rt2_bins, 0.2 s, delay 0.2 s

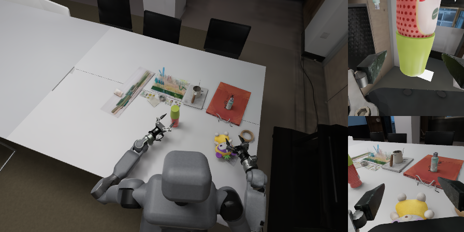R 423 -324 222, 93 28 -26, 29 -95 3, 88. L 573 94 161, 76 -64 14, 64 77 0, 88. Camera -130 38 1289, 54 2 -84, 8 -100 2

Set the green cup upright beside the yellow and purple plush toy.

0 128 128 128 128 128 128 0 134 123 128 128 128 128 0
